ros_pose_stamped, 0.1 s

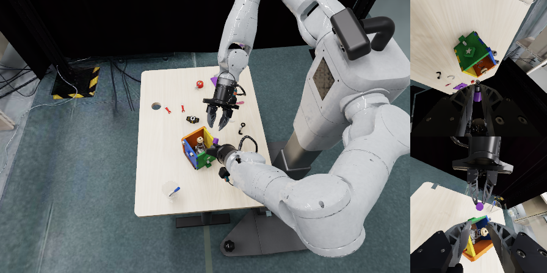R 346 -64 226, 29 70 -65, 89 4 45, 34. L 353 10 207, 30 -71 -64, 91 0 42, 9. Camera 428 470 1071, -4 -50 -86, -100 9 0
right_pose: {position: {x: 0.3458, y: -0.0639, z: 0.2261}, orientation: {x: -0.564, y: -0.714, z: -0.400, w: 0.110}}
right_gripper: {position: 0.0343}
left_pose: {position: {x: 0.3532, y: 0.0101, z: 0.2068}, orientation: {x: 0.697, y: 0.579, z: -0.124, w: 0.405}}
left_gripper: {position: 0.0095}

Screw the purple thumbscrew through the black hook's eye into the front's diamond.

right_pose: {position: {x: 0.3407, y: -0.0560, z: 0.2357}, orientation: {x: -0.568, y: -0.708, z: -0.404, w: 0.116}}
right_gripper: {position: 0.0348}
left_pose: {position: {x: 0.3544, y: 0.0103, z: 0.2075}, orientation: {x: 0.697, y: 0.579, z: -0.123, w: 0.406}}
left_gripper: {position: 0.0000}
